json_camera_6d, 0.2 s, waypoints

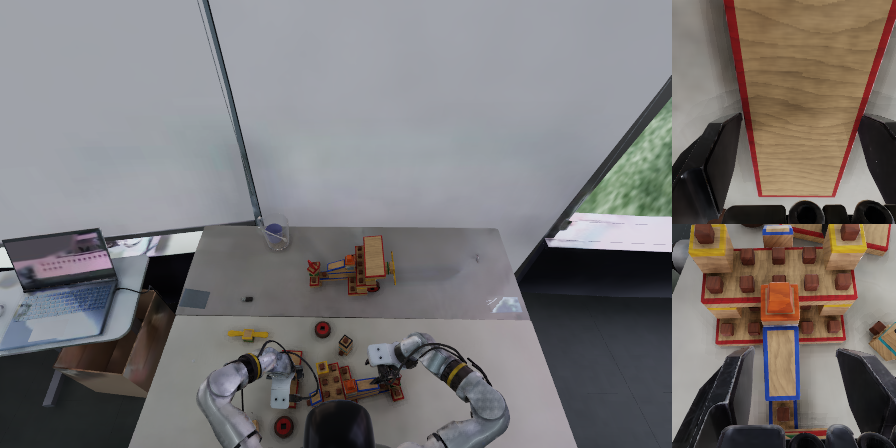R 93 389 917, -63 60 50, -20 -74 64, 45. L -141 450 1024, 3 55 83, -100 -2 5, 63. Camera 1086, -2 -65 -76
{"right": {"position": [0.093, 0.389, 0.917], "rotation": [-0.752, -0.306, -0.583, -0.196, -0.741, 0.642], "gripper": 0.045}, "left": {"position": [-0.141, 0.450, 1.024], "rotation": [-0.046, 0.835, -0.548, -0.998, -0.022, 0.051], "gripper": 0.063}}

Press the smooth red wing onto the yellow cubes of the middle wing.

{"right": {"position": [0.093, 0.389, 0.917], "rotation": [-0.752, -0.307, -0.583, -0.195, -0.741, 0.642], "gripper": 0.046}, "left": {"position": [-0.138, 0.434, 1.001], "rotation": [-0.037, 0.836, -0.548, -0.999, -0.017, 0.041], "gripper": 0.022}}
